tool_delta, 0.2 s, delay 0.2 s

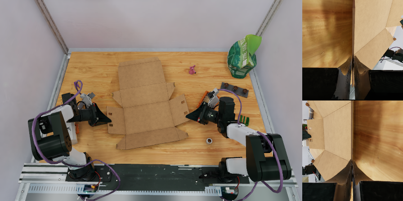R 173 889 424, -71 45 54, 60 79 12, 2. L -221 901 408, 76 56 33, 58 -82 7, 2. Camera 956, -1 87 50, 100 1 0

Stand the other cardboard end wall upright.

R499483511467498477498 L501529508536498502498
